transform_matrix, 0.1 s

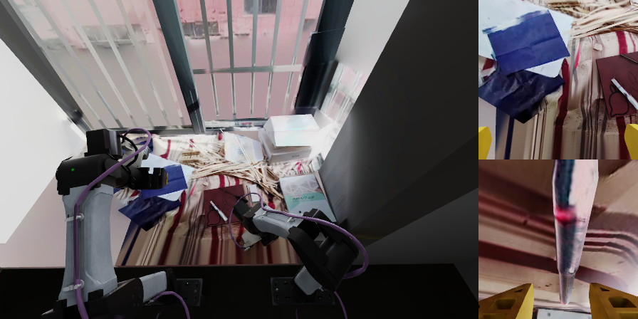R 202 -137 19, 18 -37 -91, 89 45 0, 35. L 277 278 321, 50 1 -87, -1 -100 -1, 93. Camera -54 -26 821, 63 1 -78, -1 -100 -2
right matrix: -0.410 0.895 0.178 0.202 0.817 0.447 -0.365 -0.137 -0.407 -0.004 -0.914 0.019; gripper: 0.035
left matrix: 0.865 -0.007 0.501 0.277 -0.014 -1.000 0.009 0.278 0.501 -0.015 -0.865 0.321; gripper: 0.093

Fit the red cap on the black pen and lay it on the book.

right matrix: -0.408 0.894 0.184 0.204 0.818 0.448 -0.362 -0.136 -0.406 0.003 -0.914 0.012
